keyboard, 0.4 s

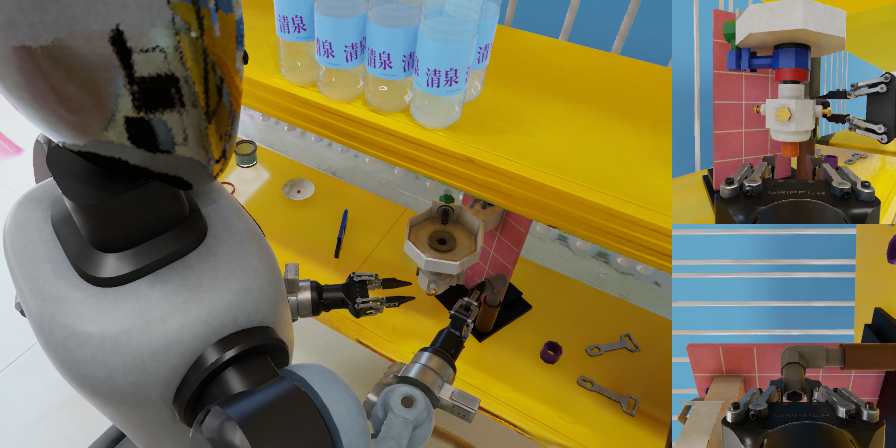R 266 766 583, 56 0 83, 0 100 0, 24. L 141 821 622, 100 -2 8, 8 1 -100, 33. Camera 924, 0 71 70, 100 0 0

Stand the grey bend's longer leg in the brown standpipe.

R> d1 f5 x11
